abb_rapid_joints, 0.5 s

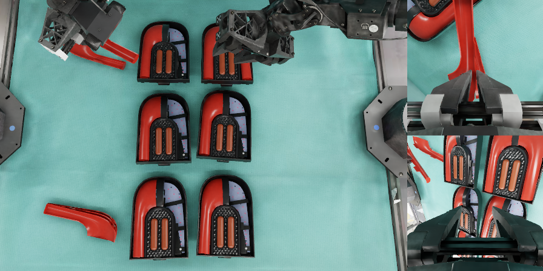R joints -21 -4 31 20 31 56, 117 -62 157, 3 56 -83, -1 -83 -56, 46. L joints 37 -7 37 -9 54 74, 167 209 113, -3 -16 -99, -85 52 -6, 6. Camera -192 -10 791, 23 -1 -97, 1 -100 1
T_ROB_R: MoveAbsJ [-21.3,-3.5,30.7,19.7,31.1,56.3], vmax, fine, tool0;
T_ROB_R: g_MoveTo 46.2;
T_ROB_L: MoveAbsJ [36.9,-6.7,36.6,-8.6,54.0,73.9], vmax, fine, tool0;
T_ROB_L: g_MoveTo 5.7;

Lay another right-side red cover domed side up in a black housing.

T_ROB_R: MoveAbsJ [-9.3,-6.9,50.0,6.6,-19.6,79.0], vmax, fine, tool0;
T_ROB_R: g_MoveTo 46.0;
T_ROB_L: MoveAbsJ [24.1,-14.8,42.0,-4.9,27.8,77.8], vmax, fine, tool0;
T_ROB_L: g_MoveTo 0.0;
